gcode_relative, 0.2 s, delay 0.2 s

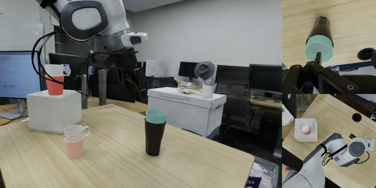R 579 -264 213, 36 -13 -93, 33 94 0, 87. Camera 137 -593 336, 80 56 -21, 58 -81 5

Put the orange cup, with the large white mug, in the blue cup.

G91 G1 X-8.4 Y17.5 Z8.4 A-0.5 B-0.8 C0.2 S87.6
